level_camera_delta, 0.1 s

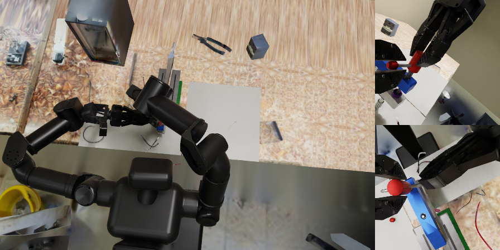R -121 1223 373, -2 100 1, 56 1 83, 30. L -176 1241 387, 96 26 -2, -22 76 -61, 16. Camera 1445, 0 96 28, 100 0 0

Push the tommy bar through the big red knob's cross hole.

R499500499500500500470 L503499497499501501484
